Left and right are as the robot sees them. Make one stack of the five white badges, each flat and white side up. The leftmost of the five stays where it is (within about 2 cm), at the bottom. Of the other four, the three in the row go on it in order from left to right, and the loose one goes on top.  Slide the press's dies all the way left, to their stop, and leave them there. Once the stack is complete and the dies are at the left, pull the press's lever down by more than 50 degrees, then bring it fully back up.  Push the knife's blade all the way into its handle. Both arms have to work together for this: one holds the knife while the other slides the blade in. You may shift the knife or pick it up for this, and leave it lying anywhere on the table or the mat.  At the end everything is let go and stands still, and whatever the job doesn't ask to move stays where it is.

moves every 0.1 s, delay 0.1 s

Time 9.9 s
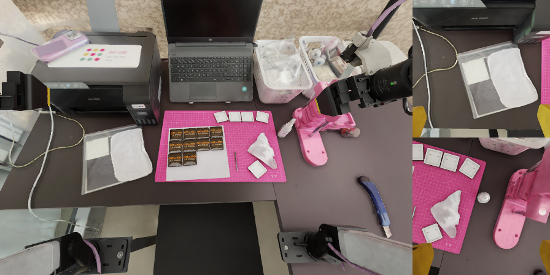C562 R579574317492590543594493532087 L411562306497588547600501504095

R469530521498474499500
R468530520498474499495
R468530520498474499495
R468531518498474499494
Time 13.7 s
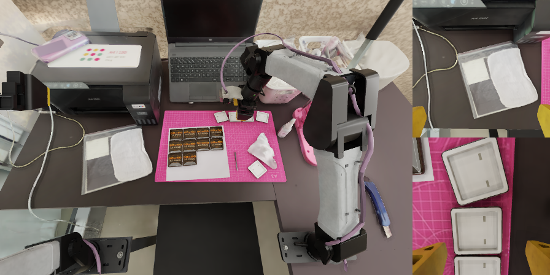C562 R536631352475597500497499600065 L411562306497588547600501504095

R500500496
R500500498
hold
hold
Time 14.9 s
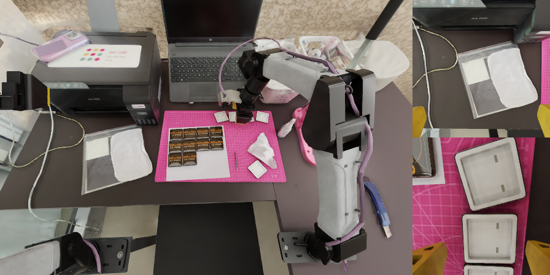C562 R535634349476597496495502600065 L411562306497588547600501504095

R499508505502502501500
R500509506502502501500
R500511505
R500511504
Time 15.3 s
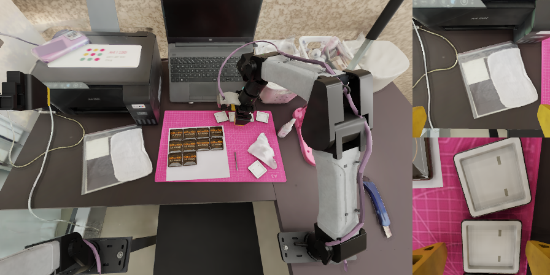C562 R534636349476597497495502600065 L411562306497588547600501504095

R500509503
R501508503
R501506503
R501506503
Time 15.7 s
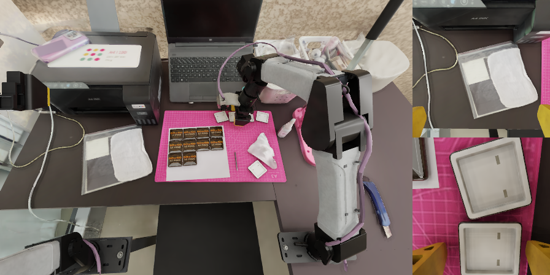C562 R534637349475597498495501600065 L411562306497588547600501504095

R501506502
R501506502
R501505502
R501503501
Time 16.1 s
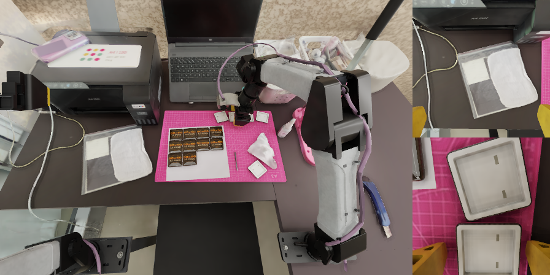C562 R534638350475597498495501600065 L411562306497588547600501504095

hold
hold
hold
hold
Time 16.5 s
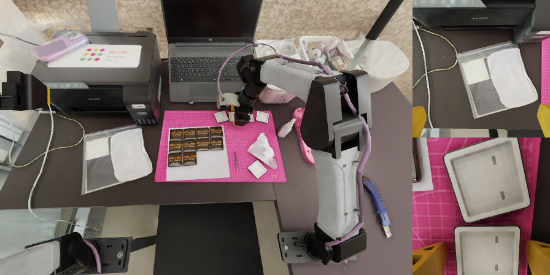C562 R534638350475597498496500600064 L411562306497588547600501504095

hold
R500501500500500500481
R500501499500500500481
R501501499500500499490
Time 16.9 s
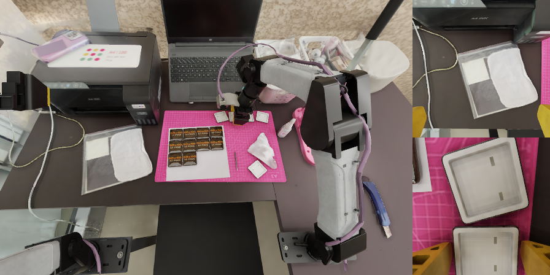C562 R533638350474597499496500600052 L411562306497588547600501504095

R501501499
R501501499
R502501499
R502483501
R501465503
R500458503
R500456504
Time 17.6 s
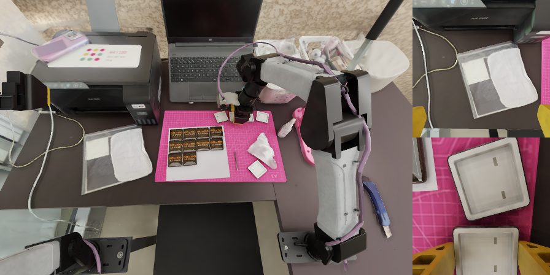C562 R533635350475597498496501600048 L411562306497588547600501504095

R501462499500502499500
R501464495499505499500
R498468498500512499500
R496473501502519500500
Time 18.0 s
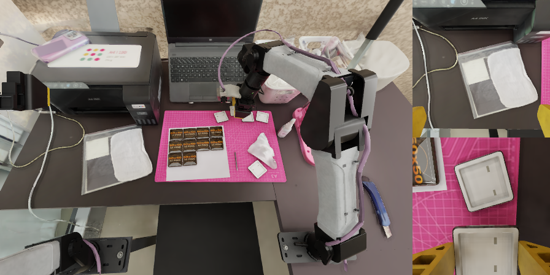C562 R533629350475597497499503600048 L411562306497588547600501504095

R494475502503523500500
R491475503505525500500
R489473508508527500500
R488472511509528501500
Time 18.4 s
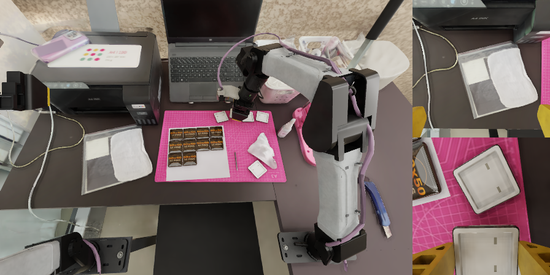C562 R533630347477597497520508598048 L411562306497588547600501504095

R489472512509528501500
R490472513509528501500
R490473513509528501500
R490473512509529501500
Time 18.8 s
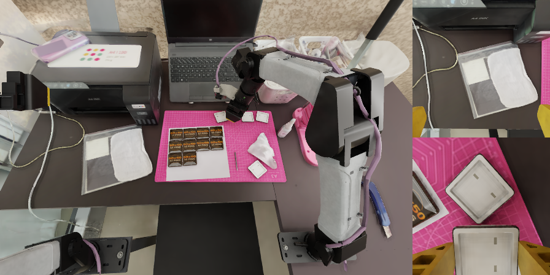C562 R530630347480598503545506589048 L411562306497588547600501504095

R489472512510529501500
R490472513510529501500
R490472514510529501500
R490472514510529502500
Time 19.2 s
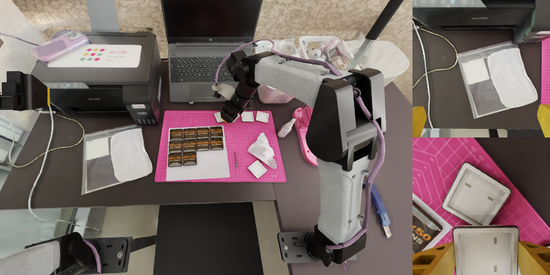C562 R528631346485598508567504574048 L411562306497588547600501504095

R491472513510529502500
R491472512509529501500
R489477512510527501500
R488482512510524502500
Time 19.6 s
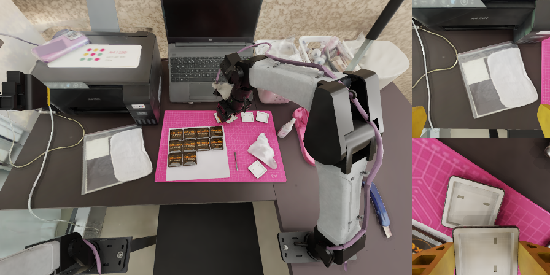C562 R526632346490599512585502553048 L411562306497588547600501504095

R488486511510520502500
R492484511509514502500
R493484513509510502500
R493484513509507502500
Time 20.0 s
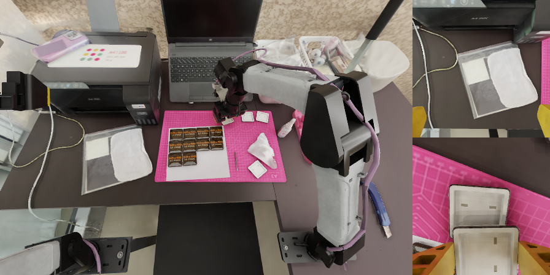C562 R524634345493599515593501538048 L411562306497588547600501504095

R492487512508505501500
R491489510508504501500
R491490510507504501500
R492493509507504501500
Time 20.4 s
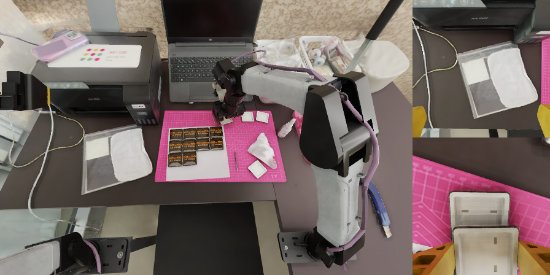C562 R523635346493598517595501533048 L411562306497588547600501504095

R494491510507503500500
R495491510506502500500
R495489511506501500500
R495488511506500500500
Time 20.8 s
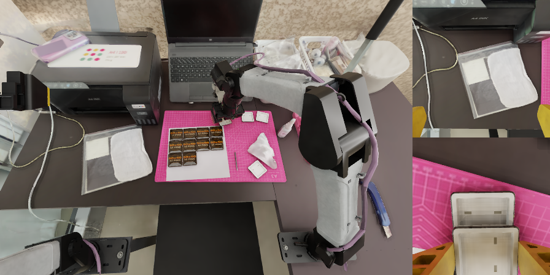C562 R522635345494598518595501530048 L411562306497588547600501504095

R495488511506500500500
R495488511506500500500
R495489510506500501500
R496489509505500501500
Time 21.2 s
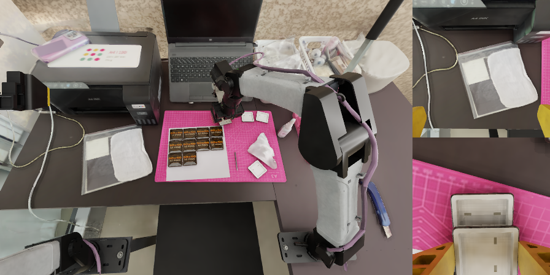C562 R522635346494598520595500530048 L411562306497588547600501504095

R497491507503500501500
R498492505
R499495502
R501499498
